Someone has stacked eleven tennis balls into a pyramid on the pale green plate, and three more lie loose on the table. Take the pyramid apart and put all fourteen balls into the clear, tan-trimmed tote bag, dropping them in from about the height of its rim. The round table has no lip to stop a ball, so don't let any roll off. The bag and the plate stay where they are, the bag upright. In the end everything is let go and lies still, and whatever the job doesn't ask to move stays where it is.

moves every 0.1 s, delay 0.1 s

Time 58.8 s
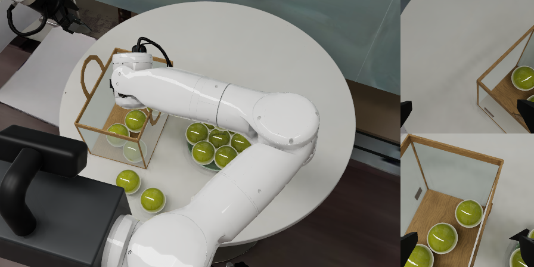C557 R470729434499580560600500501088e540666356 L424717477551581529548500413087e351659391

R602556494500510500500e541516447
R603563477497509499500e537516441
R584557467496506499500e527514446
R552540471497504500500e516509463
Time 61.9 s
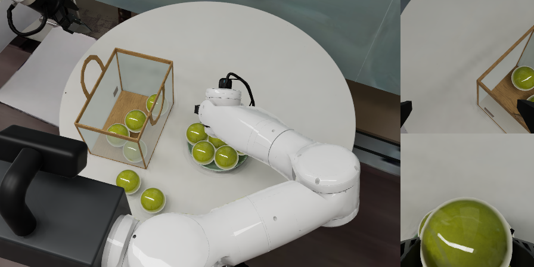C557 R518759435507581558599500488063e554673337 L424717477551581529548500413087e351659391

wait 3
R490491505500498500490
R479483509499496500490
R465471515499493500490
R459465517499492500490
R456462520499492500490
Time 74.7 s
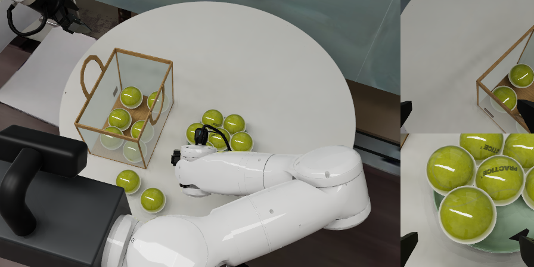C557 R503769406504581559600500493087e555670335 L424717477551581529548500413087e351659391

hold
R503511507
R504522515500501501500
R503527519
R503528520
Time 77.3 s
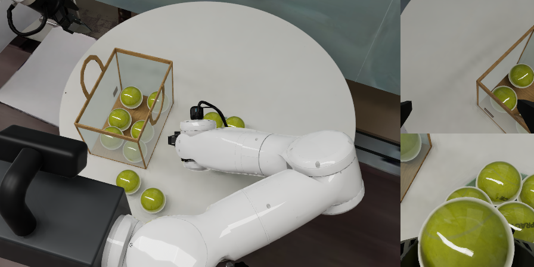C557 R498762418497582557600500506064e552665340 L424717477551581529548500413087e351659391

R466451521502483500490
R464454523502483500490
R463456524502484500490
R466466523502487500490
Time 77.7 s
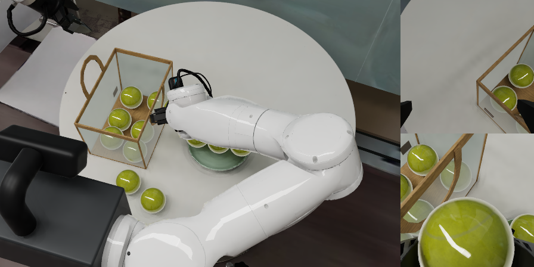C557 R484744425482581555595500530064e549656342 L424717477551581529548500413087e351659391

R470476520501489500490
R482488512500494500490
R482491514501494500490
R475494515501492500490
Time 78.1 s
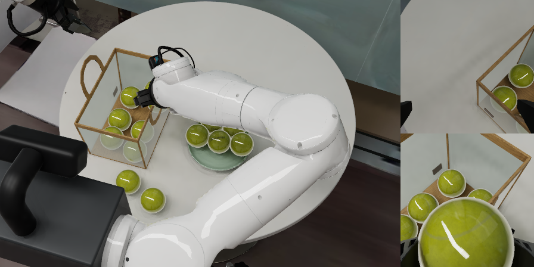C557 R473735432475581553590500543064e543652348 L424717477551581529548500413087e351659391

R469500518501490500490
R470507517500490500490
R474516515500491500490
R477520514500491500490
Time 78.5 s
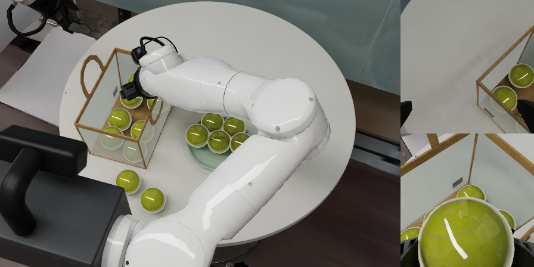C557 R461736438468581549584500555064e536653355 L424717477551581529548500413087e351659391

R484520509500493500490
R491516507500495500490
R496510503500498500525
R499505502500500500525
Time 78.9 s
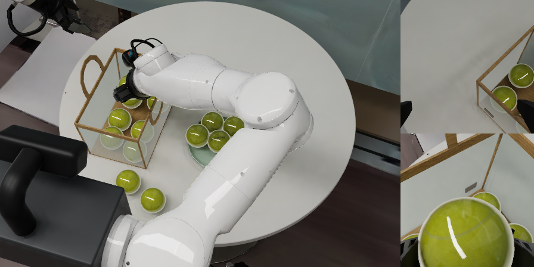C557 R455743441463581546578500562065e532656361 L424717477551581529548500413087e351659391

R499500500500500500521
R499497500
R506488498
R511481496
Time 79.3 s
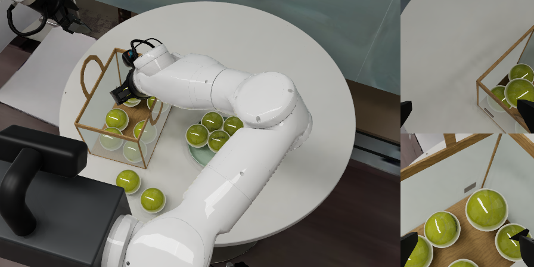C557 R456742441463581546578500562087e532656360 L424717477551581529548500413087e351659391

R524476493500501500500
R532474489500502500500
R523484494
R506495498
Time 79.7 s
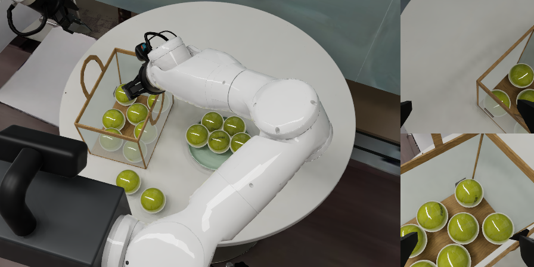C557 R465734438464581547579500561087e538652354 L424717477551581529548500413087e351659391

R499501498
hold
hold
hold
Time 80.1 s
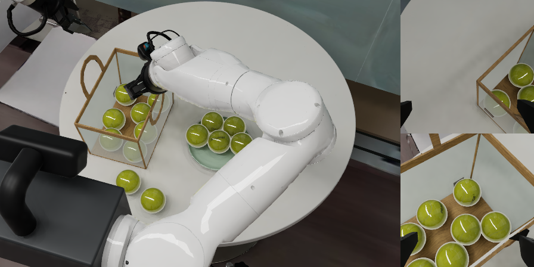C557 R466733438464581547579500561087e539651352 L424717477551581529548500413087e351659391

hold
R505501502501500501500e503502498
R520504507502501502500e510507492
R542511512503503503500e518514485
R563520512504505504500e525520477
R578529505504505503500e528524469
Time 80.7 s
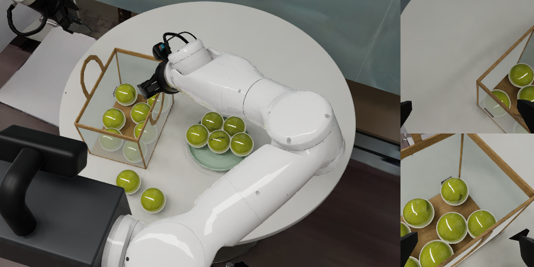C557 R477735441462577550580500560087e544655347 L424717477551581529548500413087e351659391

R588539492502504501500e528527463
R592548476500503499500e526527459
R589554461498502498500e522526457
R579556449495501498500e517523458
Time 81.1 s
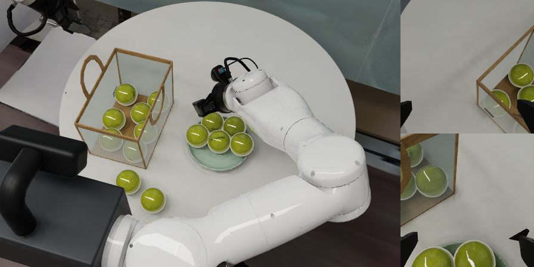C557 R511751436463576554581498558087e555665333 L424717477551581529548500413087e351659391

R565551445494500498500e512518463
R549540451494499498500e508513470
R529525467496500498500e504508481
R512510487e502503492
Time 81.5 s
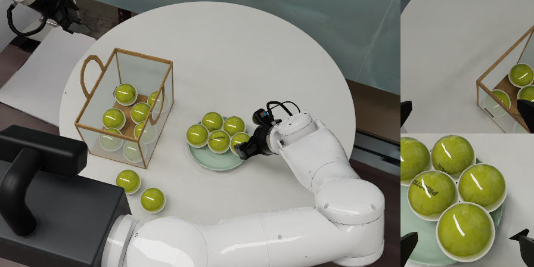C557 R535769416465581548580500559087e560671320 L424717477551581529548500413087e351659391

R502502497
hold
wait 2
R494509507500495501500
R489517514500491501500
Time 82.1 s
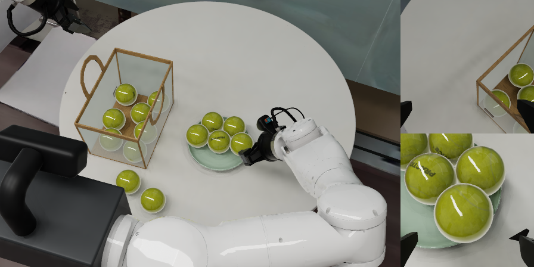C557 R536771415465581547580500560087e560672319 L424717477551581529548500413087e351659391

R488524515500494500500
R490526514
R491523510
R493518509
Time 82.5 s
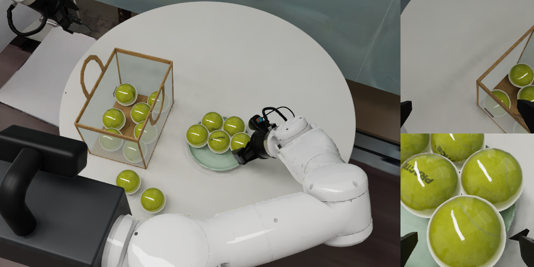C557 R531779420461580545576500565087e557675330 L424717477551581529548500413087e351659391

R496509505500501500460
R499503502500500500460
R500500501500500500460
R500500501500500500460
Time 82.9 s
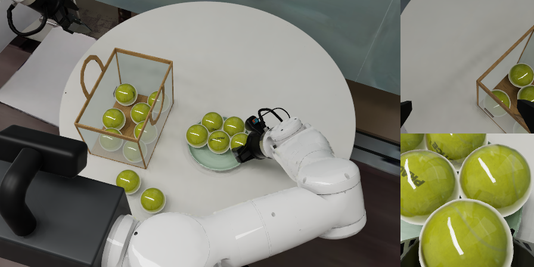C557 R530783422461580545576500565064e556677333 L424717477551581529548500413087e351659391

R500501501500500500460
R500501501500500500460
R500491500
R500482500
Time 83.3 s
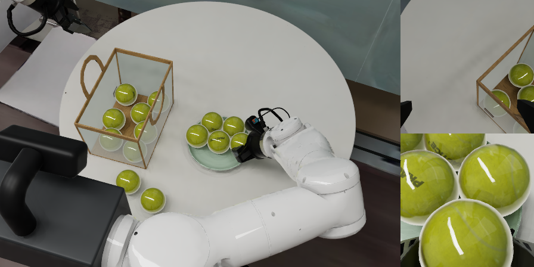C557 R530782422461581545576500565064e556677333 L424717477551581529548500413087e351659391

R500472501
R499467501
R500478501
R500492501
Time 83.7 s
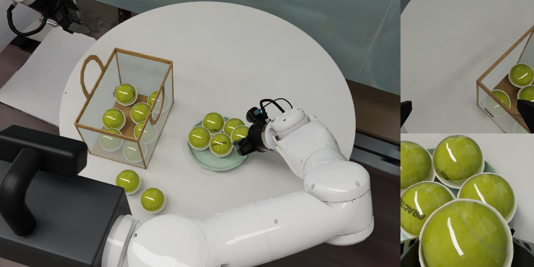C557 R530772422461581545576500565064e557673329 L424717477551581529548500413087e351659391

hold
hold
hold
hold
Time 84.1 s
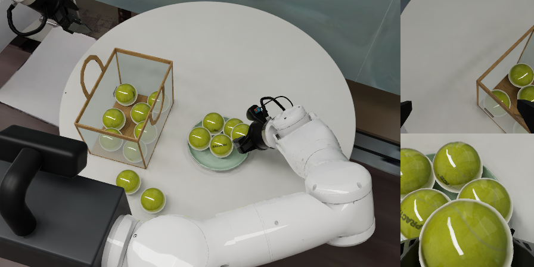C557 R530771422461580545576500565064e557672328 L424717477551581529548500413087e351659391

hold
R490491502
R480482505
R467470510
R461463512500500500490
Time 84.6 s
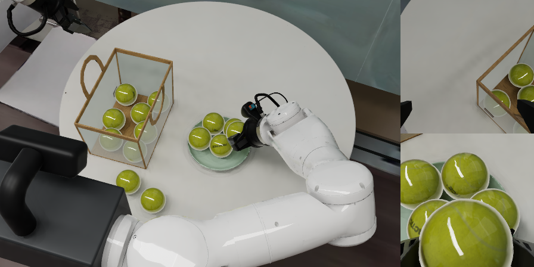C557 R525767423462581545576500565064e557670328 L424717477551581529548500413087e351659391

R457460513
R456460514
R456463513501500500490
R455464513
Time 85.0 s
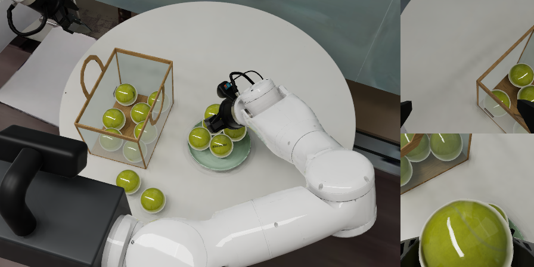C557 R509753427462581545577501564064e556665331 L424717477551581529548500413087e351659391

R456467512
R458470512
R463477510
R467481508
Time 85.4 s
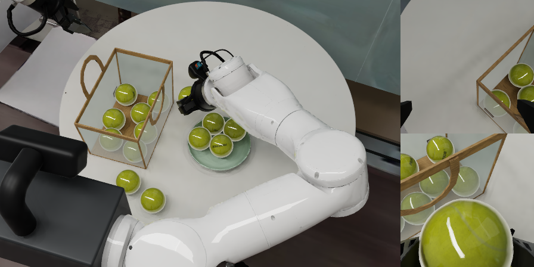C557 R493741432463581545577500564064e553661337 L424717477551581529548500413087e351659391

R469485508500500500490
R469486509
R468489509
R468492509
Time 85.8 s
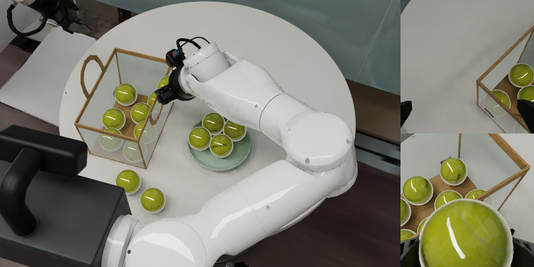C557 R480735435463581545577501563064e548659344 L424717477551581529548500413087e351659391

R467497509
R468500509500501500490
R469507508
R469511508
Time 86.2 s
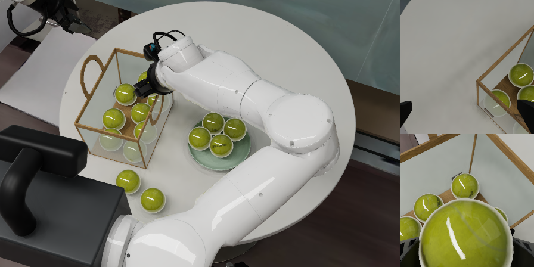C557 R467734438463581545578500563064e542658352 L424717477551581529548500413087e351659391

R473517507
R476520506
R483518504
R488515503
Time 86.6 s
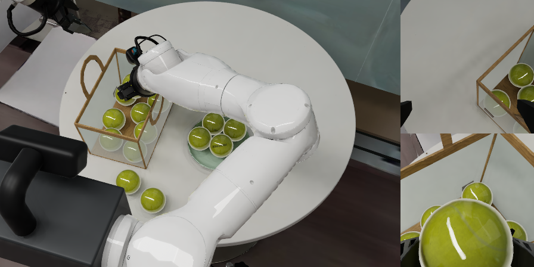C557 R457741441463581545578500563064e536661359 L424717477551581529548500413087e351659391

R495509503500501500525
R499505501500500500525
R500499501500500500521
R500496501
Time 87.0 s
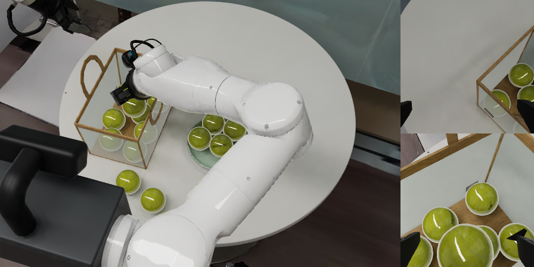C557 R455744441463581545578500563085e534663361 L424717477551581529548500413087e351659391

R505490499
R509484497
R523476491499504499500
R534471486497507498500
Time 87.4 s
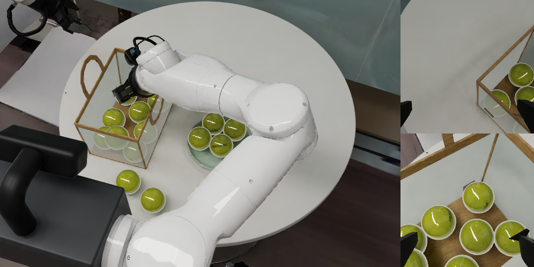C557 R459740440464582545579501562087e536660358 L424717477551581529548500413087e351659391

R537470486496510498500
R534472487495512497500
R518483493497507498500
R504493499
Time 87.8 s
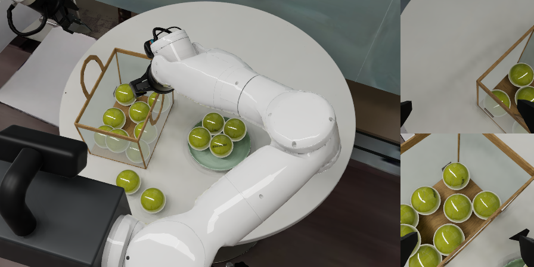C557 R472730435473586544587501550087e543655350 L424717477551581529548500413087e351659391

hold
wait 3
R515512500500502500500e505505495
R552541496498508499500e518517483
R591577481495515497500e529530468
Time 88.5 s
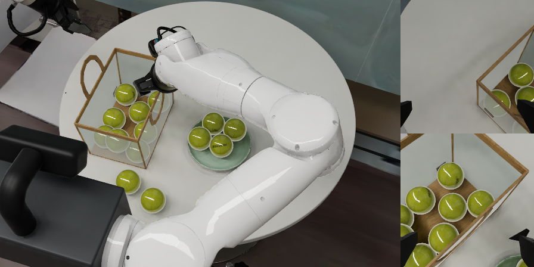C557 R478732435475586545588501548087e545656346 L424717477551581529548500413087e351659391

R607599458492517496500e532536457
R592595441490513497500e526532456
R558566449492508498500e516521468
R522529475496504499500e506509486
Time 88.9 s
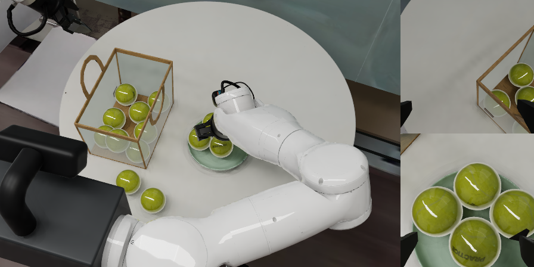C557 R515766419488591541595499530087e555667333 L424717477551581529548500413087e351659391

R502506494
hold
hold
hold
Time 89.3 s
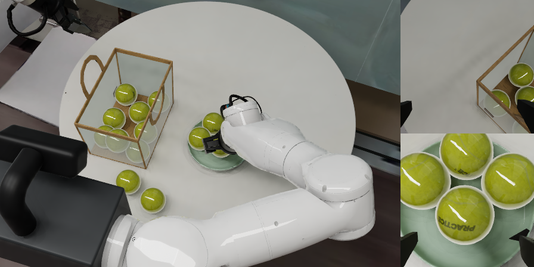C557 R518770415489592539596499528088e556669330 L424717477551581529548500413087e351659391

hold
R498510506501499501500
R495521511
R496527512
R496528512
R498523510
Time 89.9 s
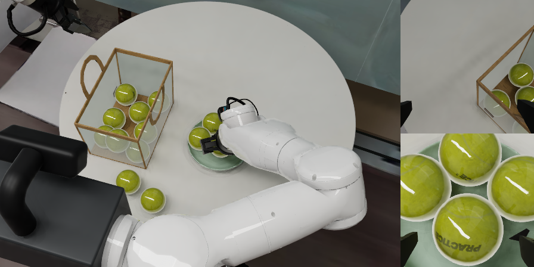C557 R517778419488591540596500529088e554672336 L424717477551581529548500413087e351659391

R499519507
R500510504500500500460
R500503502500500500460
R500500502500500500460
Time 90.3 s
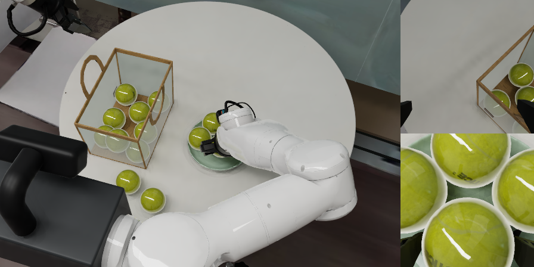C557 R516784421488591539596500528070e552675340 L424717477551581529548500413087e351659391

R500500501500500500460
R500500501500500500460
R500500501500500500460
R500491501
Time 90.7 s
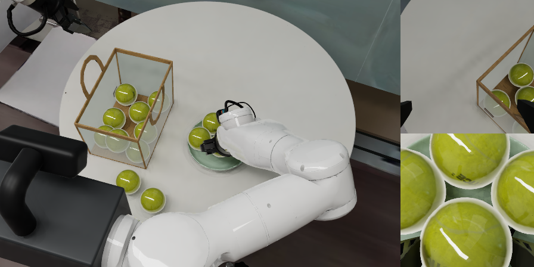C557 R516784422488591539596500528064e552675340 L424717477551581529548500413087e351659391

R499482500
R500471501
R500467501
R500478502
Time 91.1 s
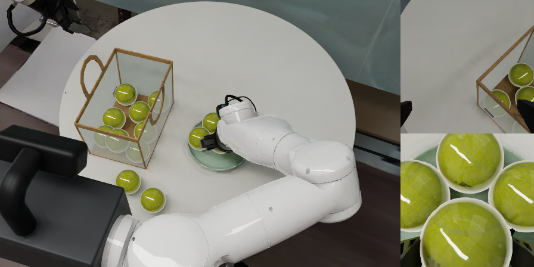C557 R516777421488591539596501528064e553672338 L424717477551581529548500413087e351659391

R500491502
hold
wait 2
R494488502501500500490
R486476504
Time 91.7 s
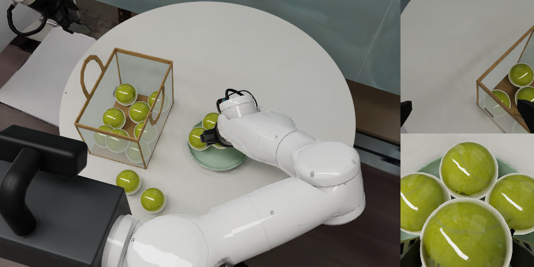C557 R516772422488591539596500528064e554670337 L424717477551581529548500413087e351659391

R475462510504500501490
R469455512505500501490
R464453512505499501490
R462454513505499501490
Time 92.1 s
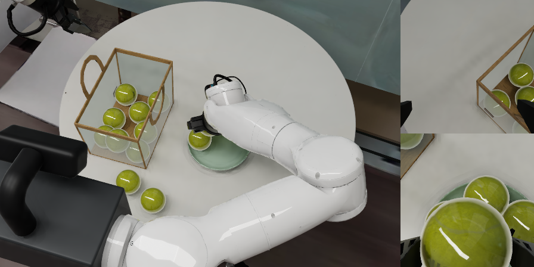C557 R506758425488589543596500527064e553665337 L424717477551581529548500413087e351659391

R459458514504499501490
R457460515504499500490
R462469513504499500490
R467477512504500501490
